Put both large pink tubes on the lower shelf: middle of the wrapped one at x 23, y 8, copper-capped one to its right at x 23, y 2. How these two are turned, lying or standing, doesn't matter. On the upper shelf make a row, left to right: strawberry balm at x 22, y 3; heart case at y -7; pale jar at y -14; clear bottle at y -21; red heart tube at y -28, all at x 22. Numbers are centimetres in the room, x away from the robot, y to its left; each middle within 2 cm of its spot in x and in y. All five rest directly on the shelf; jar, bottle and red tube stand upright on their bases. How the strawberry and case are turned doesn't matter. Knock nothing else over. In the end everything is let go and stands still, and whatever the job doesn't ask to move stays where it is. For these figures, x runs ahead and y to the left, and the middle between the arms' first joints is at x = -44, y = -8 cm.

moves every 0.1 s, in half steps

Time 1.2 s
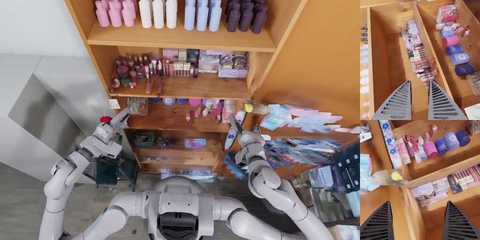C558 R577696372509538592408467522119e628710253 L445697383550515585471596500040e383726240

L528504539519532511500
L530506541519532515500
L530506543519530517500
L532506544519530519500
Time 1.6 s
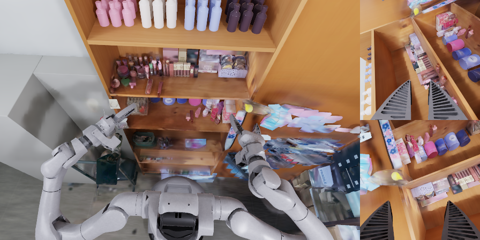C558 R577696372509538592408467522119e628710253 L450699391566511574464591519040e376722256

L532508544517528521500
L532508544515528525500
L532508544513524529500
L532508542512520531500
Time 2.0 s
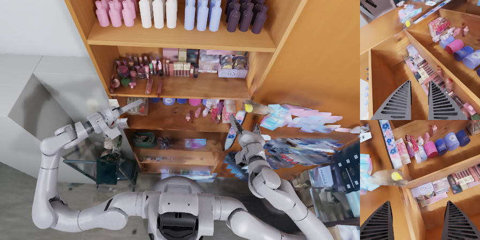C558 R577696372509538592408467522119e628710253 L456702401576518563453581534040e372712274

L530508539510518534500
L528508537506516536500
L521504525503510528500
L515502513503506518500
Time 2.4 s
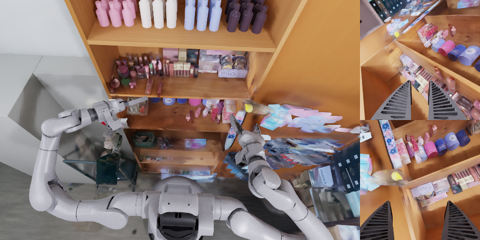C558 R577696372509538592408467522119e628710253 L460704407576531557441569542040e373700287

L506504510501504512500
L504504510501502512500
L506480508505502512500
L506460506511504511500
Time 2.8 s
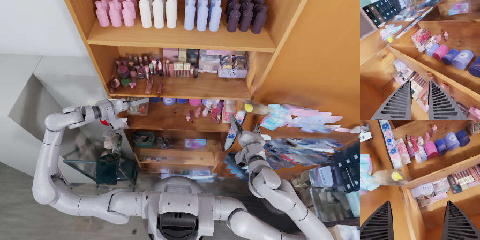C558 R577696372509538592408467522119e628710253 L460711409574539555436566540040e374700293

L508456506511504513500
L510456505511504515500
L510458507511504515500
L510458507511504515500
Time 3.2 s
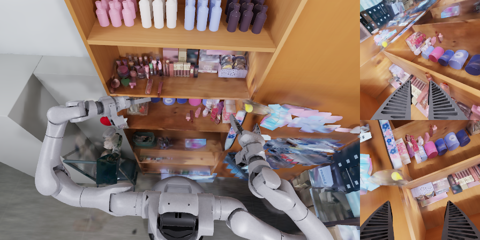C558 R577696372509538592408467522119e628710253 L461712411571546553431559541040e375698301

L510456507511504517500
L510456507513504517500
L517462513513504523500e508506572
L525484519507504530500e516498587
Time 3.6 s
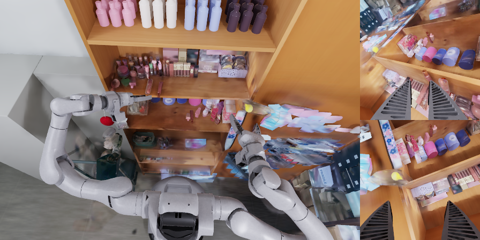C558 R577696372509538592408467522119e628710253 L462711415563556554422546544040e376696311

L531488522508500532500
L531482522510496534500
L531492520510488534500
L531494516509484530500
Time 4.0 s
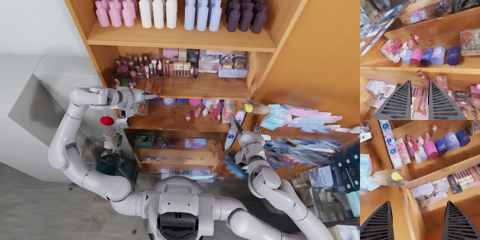C558 R577696372509538592408467522119e628710253 L466713420544568559411524540040e380691323

L522494507505490516500e510462509
L512488507509488512500
L508494510509482514500
L510502507507480514500
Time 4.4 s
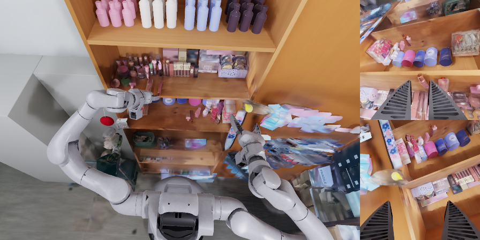C558 R577696372509538592408467522119e628710253 L469717421531571564406513531040e383683325

L508486508511480511500
L504478506510486507500
L504476504510488505500
L504492504506486508500
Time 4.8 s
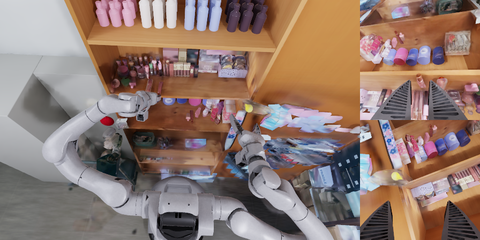C558 R577696372509538592408467522119e628710253 L469718421519570568402506521040e385673324

L506488504506488506500
L508478504510486505500
L506492502508484508500
L508482502510484507500
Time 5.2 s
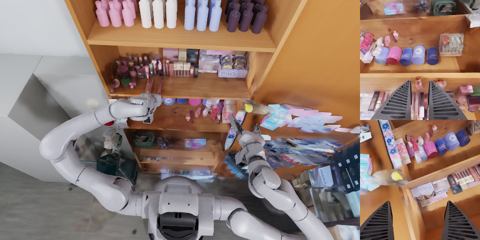C558 R577696372509538592408467522119e628710253 L470719421508569572401501510040e389664323

L506478504508492506500e525452487
L506478502506498502500
L504488502
L500496502
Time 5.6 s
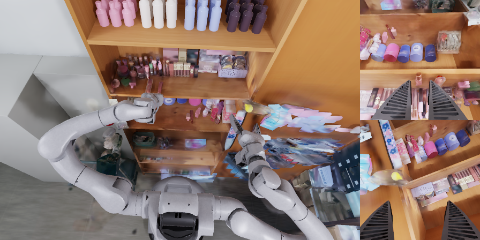C558 R577696372509538592408467522119e628710253 L470716422505567574400499508040e392658321

hold
hold
L502506508
L505512514
L505522524
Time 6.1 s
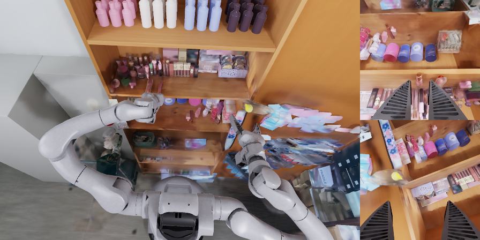C558 R577696372509538592408467522119e628710253 L471718423505567574400499508040e393658322

L506526532e516484507
L506528534e520478505
L508506536
L503502528
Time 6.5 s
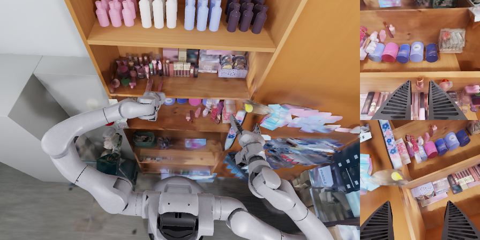C558 R577696372509538592408467522119e628710253 L472723429505567574400499508040e396656324

L501504520
L501506514e514480495
L500512508e514478491
L502492506502500500495
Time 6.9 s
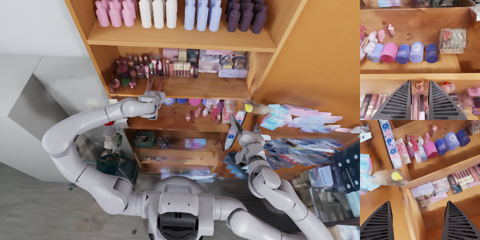C558 R577696372509538592408467522119e628710253 L472725432505568573400499508039e398654324

L500494504502500500495
L500496502500500500491
L500498502500500500491
L500500500500500500491
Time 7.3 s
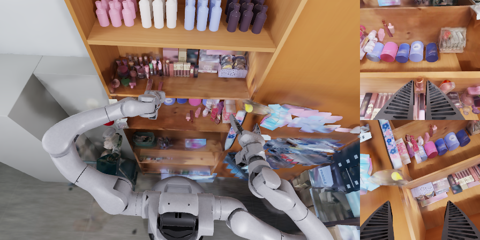C558 R577696372509538592408467522119e628710253 L472724432505567574400499508025e398653324

L500500500500500500491
L500500500500500500491
L500500500500500500491
L500500500500500500493
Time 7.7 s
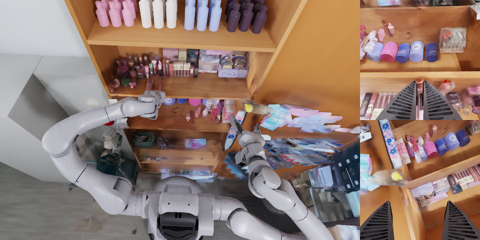C558 R577696372509538592408467522119e628710253 L472724432505567574400499508011e398653324

L500500500500500500495
L500500500500500500495
L500500500500500500495
L500500500500500500495
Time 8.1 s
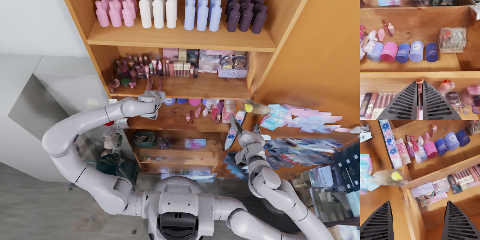C558 R577696372509538592408467522119e628710253 L472724432505567574400499508009e398653324

L500492498500500500506
L500482496
L500470494
L500458492e511472475
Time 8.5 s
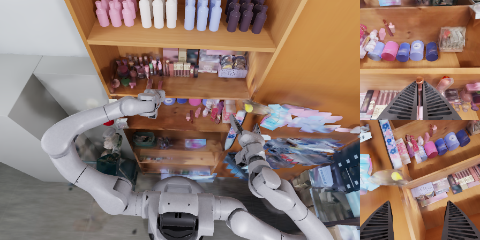C558 R577696372509538592408467522119e628710253 L472721431505568574400499508009e398652323

L500472496e509478480
L502482500
L502496498
hold
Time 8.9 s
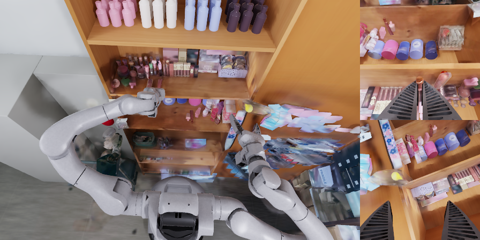C558 R577696372509538592408467522119e628710253 L472718431505567574400499508009e399650320

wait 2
L501492482498504500500
L500484466
L497478446500506500500
L497476434500508500500
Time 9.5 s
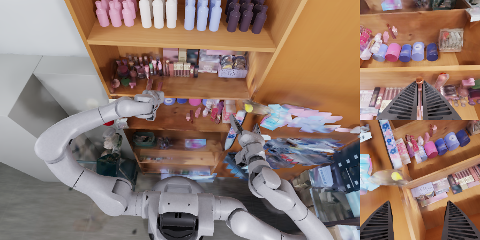C558 R577696372509538592408467522119e628710253 L472715423508568573401499511009e396650316

L497474436500508500500e473500445
L499486434502508500500e471504447
L501494430502510500500
L500502426500510498500
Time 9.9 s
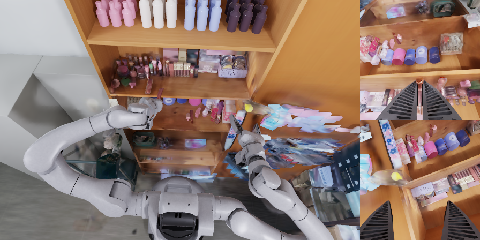C558 R577696372509538592408467522119e628710253 L472714409513568572402499518009e391652307

L498502456
L500524468500504500500
L502550462498506502500e481518483
L502558458500506500500e477526481
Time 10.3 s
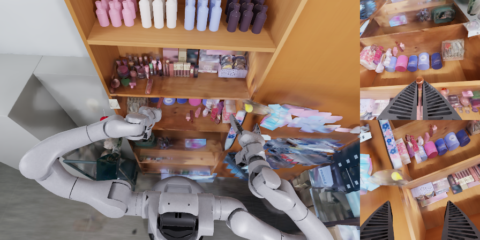C558 R577696372509538592408467522119e628710253 L472721401515569570402499522009e386656303

L507552474
L507560486502504498500
L507572490
L506546492
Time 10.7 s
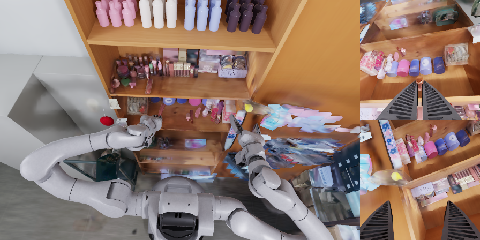C558 R577696372509538592408467522119e628710253 L473733397517569571403499524009e383661304

L506548496
L506562504500502500500e503506520
L508576500e503508528
L506538502
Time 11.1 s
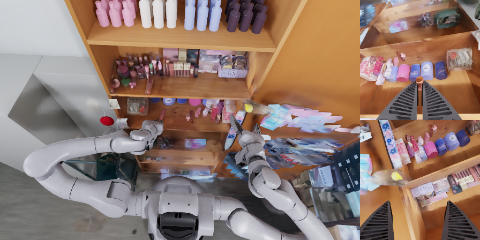C558 R577696372509538592408467522119e628710253 L474744398518569570403499525009e383663308

L506546498
L508562502
L510578498498502500500e512508541
L506552496
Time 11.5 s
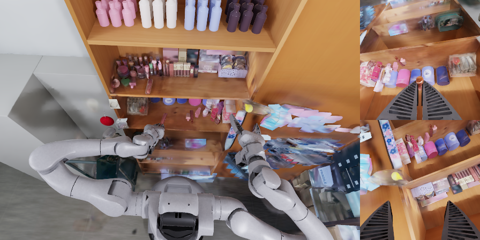C558 R577696372509538592408467522119e628710253 L475756398518569570403499525009e385666315

L506544502
L508560508
L508578504e523508555
L506554500e520498533
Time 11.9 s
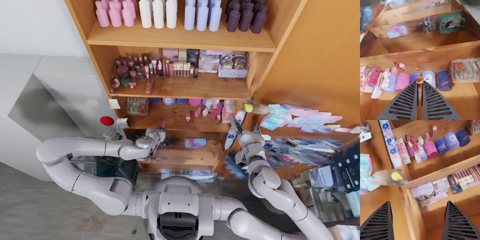C558 R577696372509538592408467522119e628710253 L476767399518569570403499526009e388667323

L506546510
L507556522500502500500
L507576520
L503550512
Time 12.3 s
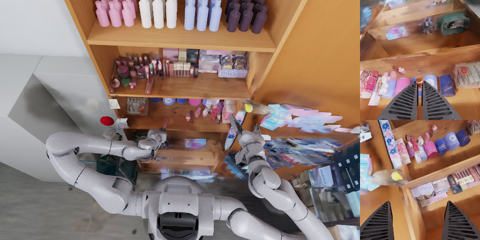C558 R577696372509538592408467522119e628710253 L477778402519569570404499527009e392670332

L503550516
L506554532
L508566536
L505544522
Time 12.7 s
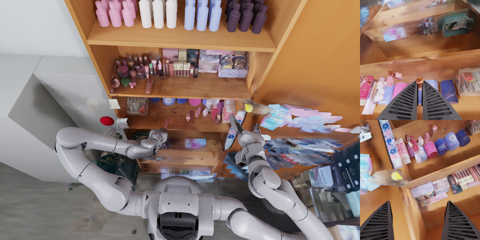C558 R577696372509538592408467522119e628710253 L478788408518570569404499526009e397674340

L505540528502500500500e513530527
L508544544
L506560548
L505538530
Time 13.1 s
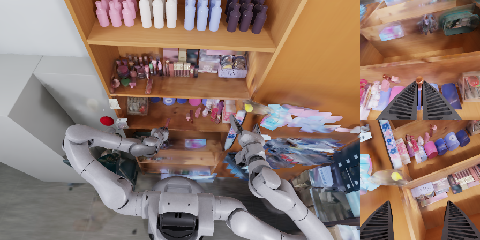C558 R577696372509538592408467522119e628710253 L479797415518569570404499526009e401680347

L504530536
L507532554
L505542560502500498500
L504532536e509530516
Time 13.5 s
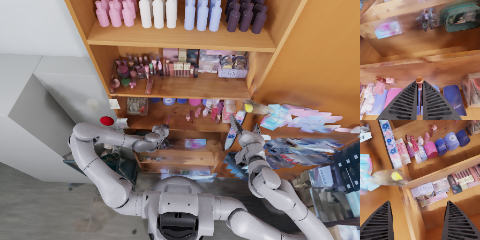C558 R577696372509538592408467522119e628710253 L480803425519568571404499527009e405683351

L504530538e509532516
L502532548
L500536548502498500500
L501526530
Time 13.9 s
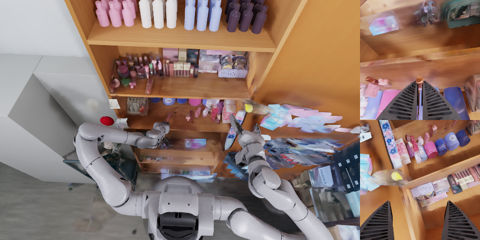C558 R577696372509538592408467522119e628710253 L480808434519567571403499526008e408688354

L505524522
L505522522
L503522520
L503518516
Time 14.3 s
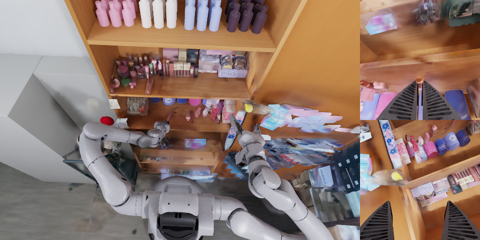C558 R577696372509538592408467522119e628710253 L481812438519567572403499526008e411691356

L505514512
L502512508
L502510506
L502510508
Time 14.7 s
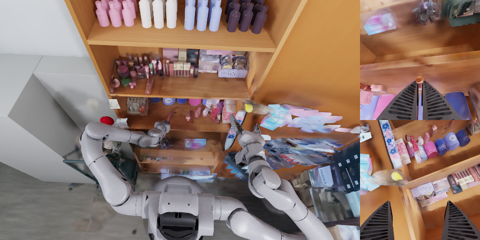C558 R577696372509538592408467522119e628710253 L481815439519567572403499526008e412693357

L504510508
L502510506e498516502
L502506504e496514500
L498506502
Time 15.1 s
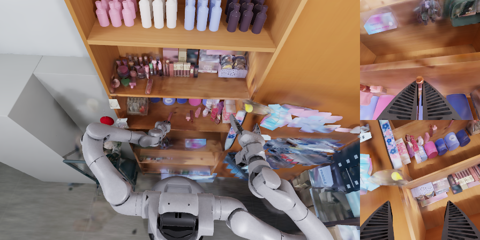C558 R577696372509538592408467522119e628710253 L482816440519567572403500526008e412695358

hold
hold
hold
hold
L500500500500500500526
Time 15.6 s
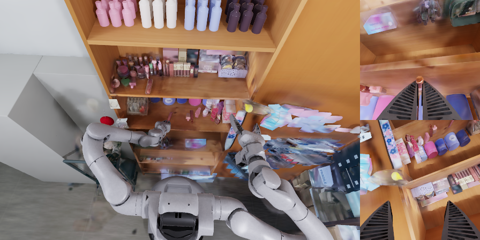C558 R577696372509538592408467522119e628710253 L482816440519567572403500526013e412695358

L500500500500500500526
L500500500500500500516
hold
hold
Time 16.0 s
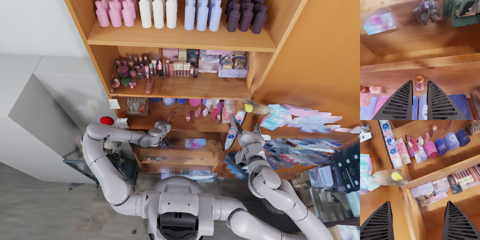C558 R577696372509538592408467522119e628710253 L482817440519567571403500526033e412695357

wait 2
L495486486
L493474470
L488456453
L483446443
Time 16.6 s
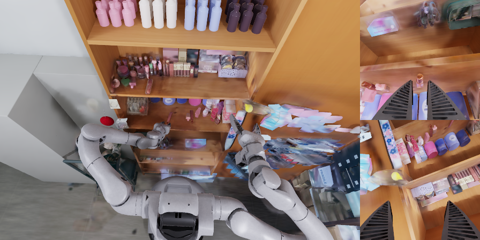C558 R577696372509538592408467522119e628710253 L480811433519568571403500526033e408692355

L490462464
L498482490e483500489
Le492506496
L498504496
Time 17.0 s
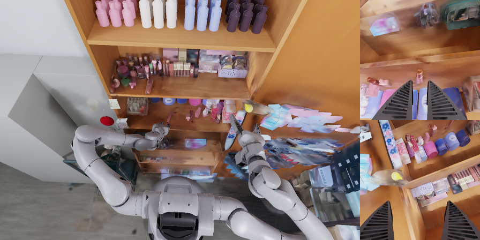C558 R577696372509538592408467522119e628710253 L479807431519567572403500526033e404690352

L500502496
hold
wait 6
L494500506500496500500e504498502
L475500525498482496500e512494507
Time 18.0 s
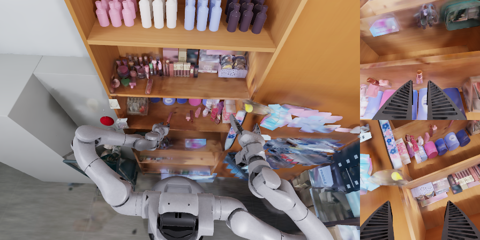C558 R577696372509538592408467522119e628710253 L478808431517568572403500523033e404690352

L446496549498466490500e523490513
L419488570499452488500e531484515
L396480579501440488500e537480518
L382474578503436488500e541480518
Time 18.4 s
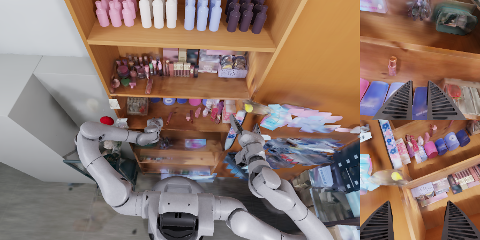C558 R577696372509538592408467522119e628710253 L460807442497568573401508488033e410687355

L377470566507436490500e541480516
L382468552510442492500e539482514
L405472533508454494500e531484511
L441476521506470498500e518490505
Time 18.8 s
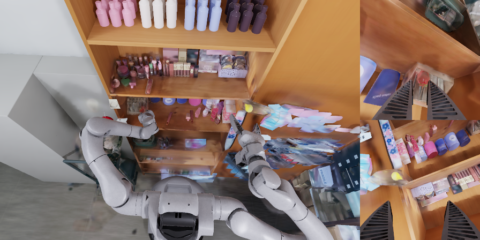C558 R577696372509538592408467522119e628710253 L439802450474566570413514454033e416684357

L474488509502488500500e508496504
L494496504
hold
hold
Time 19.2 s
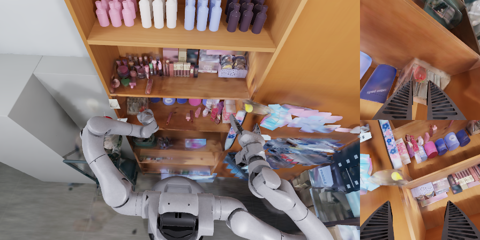C558 R577696372509538592408467522119e628710253 L437801451471566570414514451033e417684357

hold
L493508512500498498514
L489516523500498498514
L486528533498500500508
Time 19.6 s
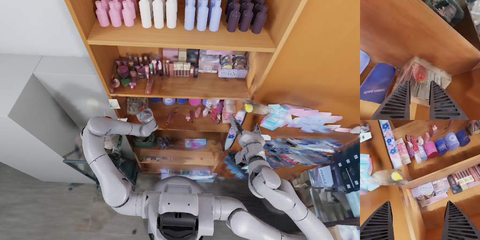C558 R577696372509538592408467522119e628710253 L435803454471566570414515450046e417685358

L482538541
L484538537
L485536531
L491526520
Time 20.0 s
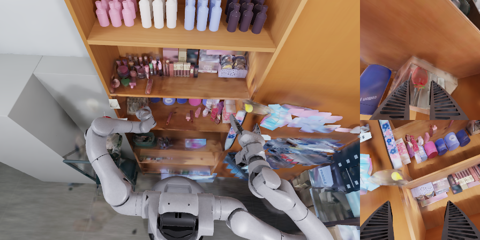C558 R577696372509538592408467522119e628710253 L432809462471566569414514451047e419690360

L495520514
L498514508
L500510504
L502504502500500498495
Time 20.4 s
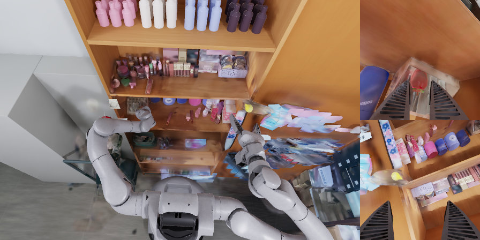C558 R577696372509538592408467522119e628710253 L431811463471566569414514451046e420692360

L502502502500500498495
L500502500500500498495
L500502500500500500495
L502502498500500500495
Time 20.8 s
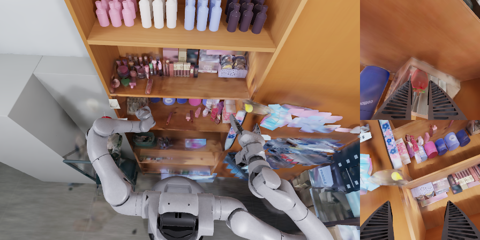C558 R577696372509538592408467522119e628710253 L432811463472566569414515451038e419692360

L502502498500500500495
L500500500500500500495
L500500500500500500495
L500500500500498500507
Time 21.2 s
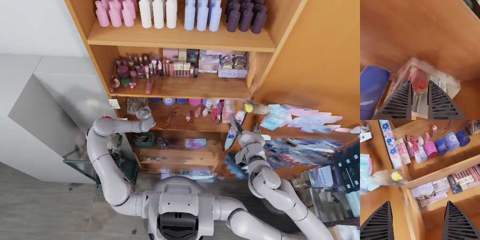C558 R577696372509538592408467522119e628710253 L432811463472566569414515451036e419691360

L502492498
L502484496
L504470494
L502460492
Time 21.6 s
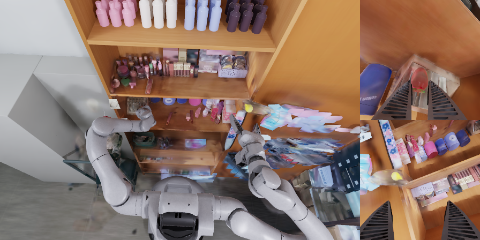C558 R577696372509538592408467522119e628710253 L432807463471566569414515451036e419689360

L500472496
L498490498
L498502496
L498504496
L498502496
L498502496
L498504496
L498504496
L498504496
L498502496
L498504496
L498502496
L498502496
L498502496
hold
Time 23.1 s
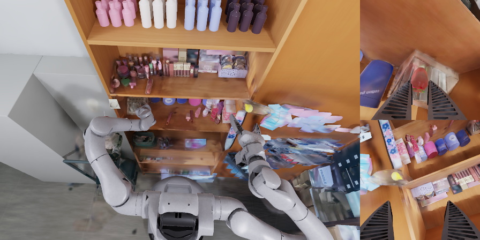C558 R577696372509538592408467522119e628710253 L432805462471566569414515450036e418687359

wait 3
L505490486498502498500
L511482469498504498500
L519462447498506500500
L527446431500508500500
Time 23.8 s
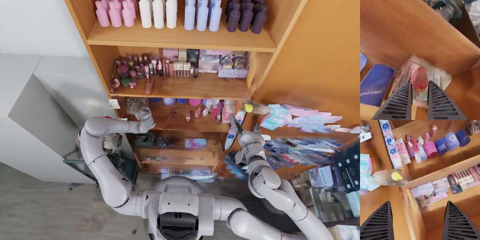C558 R577696372509538592408467522119e628710253 L435802453473568568413513452036e414682355

L532432424500510498500
L534428420500512498500
L536420426502512498500
L536416428502512496500
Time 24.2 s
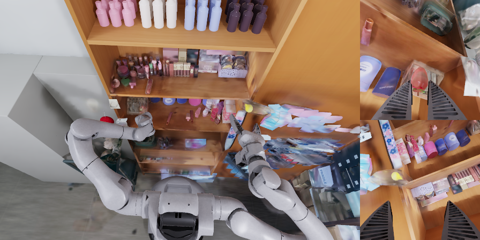C558 R577696372509538592408467522119e628710253 L441789435479570568410513459036e407671346

L537408436500512498500
L539404442500514498500e481428433
L539400448500514498500e484426425
L544388458504516500500
